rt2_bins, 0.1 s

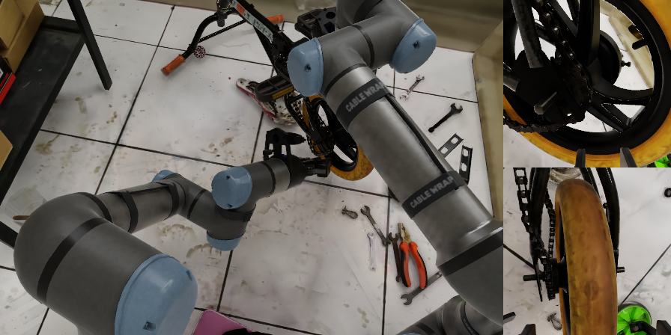R 554 -254 326, 3 -18 -98, 47 -86 17, 87. L 451 -210 190, 46 -73 -51, -44 -68 58, 28. Camera -20 0 1056, 47 -4 -88, -2 -100 3

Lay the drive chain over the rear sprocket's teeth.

0 128 128 128 128 128 128 0 128 128 128 128 128 128 172
